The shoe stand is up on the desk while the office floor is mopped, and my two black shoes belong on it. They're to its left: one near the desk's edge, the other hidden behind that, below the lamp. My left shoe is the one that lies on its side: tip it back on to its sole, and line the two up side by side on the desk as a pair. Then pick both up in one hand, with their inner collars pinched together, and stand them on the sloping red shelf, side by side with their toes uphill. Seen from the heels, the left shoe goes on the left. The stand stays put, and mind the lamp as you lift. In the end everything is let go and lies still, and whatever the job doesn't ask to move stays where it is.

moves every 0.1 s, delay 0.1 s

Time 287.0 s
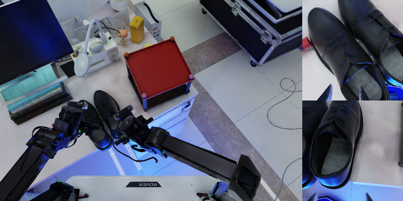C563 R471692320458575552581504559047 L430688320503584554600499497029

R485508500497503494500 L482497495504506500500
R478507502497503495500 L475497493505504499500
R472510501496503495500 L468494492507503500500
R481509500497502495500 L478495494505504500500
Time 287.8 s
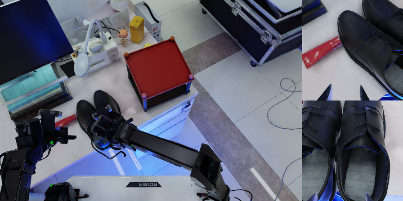C563 R453698320467582547583501556047 L409685313504578563600500494029

R495504501499502497500 L491499499
R497502501499502498500 L493498500502501499500
R497502501 L495499500
R497502500 L495498500
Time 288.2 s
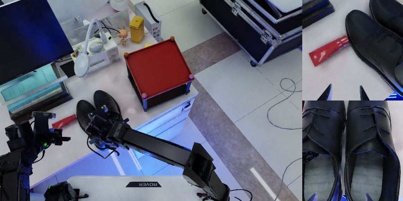C563 R450699321469583546583500555047 L406685313504577564600500494029

R497502500500501498500 L495499500502501499500
R497502500 L495498501
R499502500 L497498502
R502502500 L500499502
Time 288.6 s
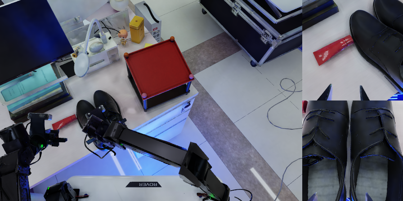C563 R448699320469583546583500555047 L403684312503576565600500495029

R503501501 L502499502
R503500501 L502499503
R503500501 L502499503
R503500501 L502499502
